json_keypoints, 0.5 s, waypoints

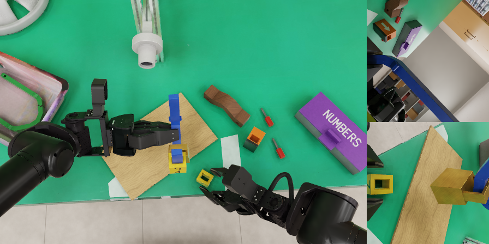R 374 -71 28, 44 63 -64, 82 -57 0, 46. L 467 16 160, 1 -100 0, -71 -1 70, 12. Camera 207 4 978, 33 -1 -94, -4 -100 0
{"right": {"points": [322.1, -147.1, 105.3, 347.0, -52.5, 28.3, 401.8, -90.1, 28.4]}, "left": {"points": [464.9, 136.3, 160.3, 455.3, 16.1, 171.3, 478.1, 16.5, 148.6]}}

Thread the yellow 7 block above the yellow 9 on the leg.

{"right": {"points": [330.4, -137.6, 97.1, 367.6, -51.2, 20.3, 398.0, -72.1, 20.4]}, "left": {"points": [465.6, 136.7, 160.0, 459.9, 16.6, 166.8, 474.1, 16.8, 152.7]}}
